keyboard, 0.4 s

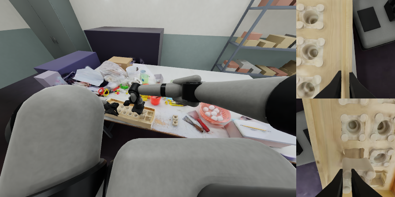R -66 539 365, 0 100 1, 29 -1 96, 10. L -254 582 378, 54 82 -18, -29 -1 -96, 9. Base. Camera 664, 0 72 70, 100 0 0

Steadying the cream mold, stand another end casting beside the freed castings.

R> d34 r27 s2 x10 L> x9
